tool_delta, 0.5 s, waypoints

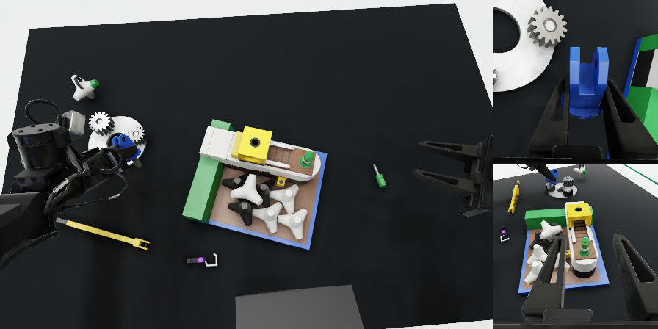R 255 409 137, -93 11 36, 36 -1 93, 36. L -245 579 214, 32 70 64, 89 -45 5, 23. Camera 677, 0 95 30, 100 0 0

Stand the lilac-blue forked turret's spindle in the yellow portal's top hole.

R500500500500500500499 L502649520458512563477
